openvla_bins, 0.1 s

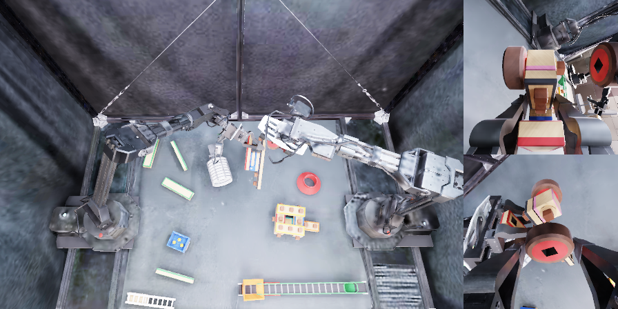R 134 -43 907, -11 7 99, 85 53 6, 51. L 102 -25 995, 81 59 7, -4 16 -99, 31. Camera 1056, -2 -40 -92

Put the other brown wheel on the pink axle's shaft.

128 128 128 128 128 128 44 128 128 128 128 128 128 0
